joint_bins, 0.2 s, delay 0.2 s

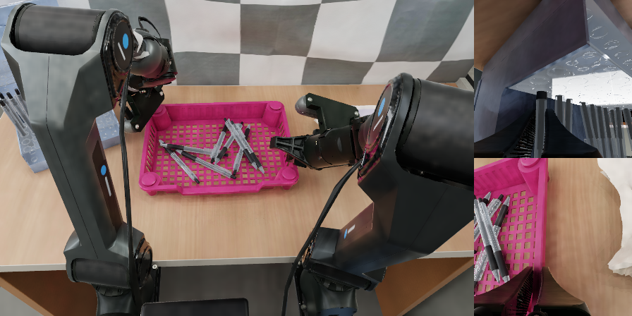R joints -21 78 -18 66 31 -73, 239 -132 44, 50 34 -80, 4 -93 -37, 7. L joints -11 105 -53 71 56 53, 362 271 89, 32 73 -60, -93 37 -3, 9. Camera -192 1 581, 62 -3 -78, -2 -100 2

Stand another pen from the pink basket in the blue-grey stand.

128 128 128 128 128 128 3 128 128 128 128 128 129 9
